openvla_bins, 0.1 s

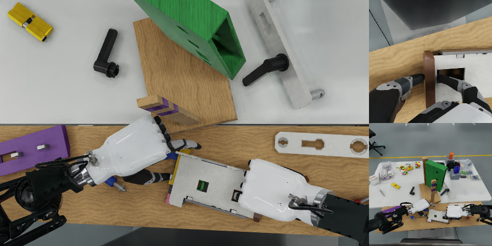R 133 140 813, 3 21 98, -96 -28 9, 17, tips -3 117 203, -4 155 208, -13 120 143, -34 125 144, -52 130 146. L -5 68 836, 76 20 63, 59 -62 -52, 85, tips 10 83 207, 12 186 215, 20 119 144, 41 125 145, 59 131 146. Camera 859, -21 -8 -97

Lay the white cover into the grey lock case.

127 128 128 128 128 128 0 128 128 128 128 128 128 128 128 128 128 128 128 128 128 128 128 128 128 128 128 128 217 128 128 128 128 128 128 128 128 128 128 128 128 128 128 128
